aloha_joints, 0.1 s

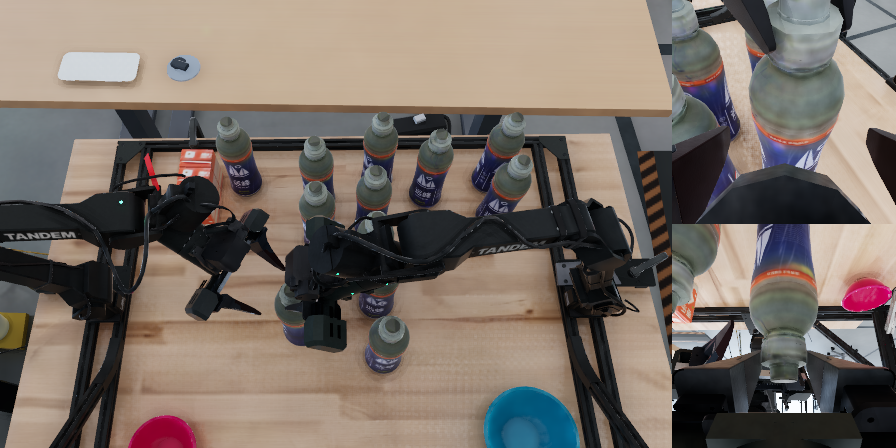R joints 7 113 113 -44 5 5, -54 76 263, 0 72 -70, -100 0 0, 39. L joints 10 63 48 -22 29 21, -31 123 223, -38 -76 -53, -90 45 0, 76. Camera -293 4 1018, 42 1 -91, -1 -100 -1
[0.167, 1.098, 0.831, -0.382, 0.514, 0.364, 0.96, 0.127, 1.969, 1.971, -0.776, 0.091, 0.093, 0.48]

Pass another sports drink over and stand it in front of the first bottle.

[0.140, 1.123, 0.822, -0.339, 0.491, 0.347, 0.97, 0.127, 1.969, 1.971, -0.776, 0.091, 0.093, 0.00]
